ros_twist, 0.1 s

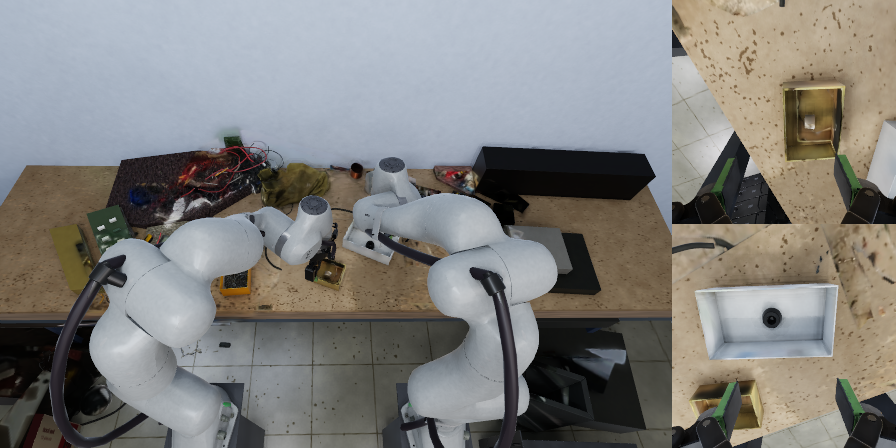R 524 -185 150, 0 0 -100, -41 -91 0, 87. L 407 9 131, 0 0 -100, 94 -35 0, 88. Camera -153 -31 1262, 54 -1 -84, 0 -100 1

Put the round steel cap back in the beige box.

finished: true
